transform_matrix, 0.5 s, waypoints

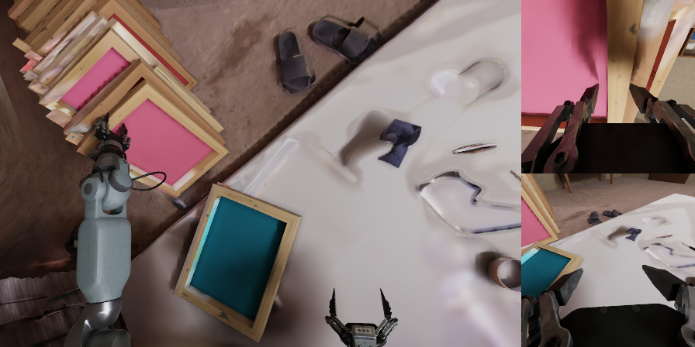R 308 -219 223, 82 9 -57, 12 -99 0, 101. L 738 492 317, 80 46 -39, 31 26 92, 54. Camera 450 -213 951, 17 32 -93, 5 -95 -31
right matrix: 0.567 0.115 0.816 0.308 0.068 -0.993 0.094 -0.219 0.821 0.002 -0.571 0.223; gripper: 0.101
left matrix: -0.519 0.307 0.798 0.738 0.852 0.256 0.456 0.492 -0.064 0.917 -0.395 0.317; gripper: 0.054

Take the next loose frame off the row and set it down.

left matrix: -0.519 0.308 0.797 0.741 0.852 0.257 0.456 0.494 -0.064 0.916 -0.396 0.315; gripper: 0.050
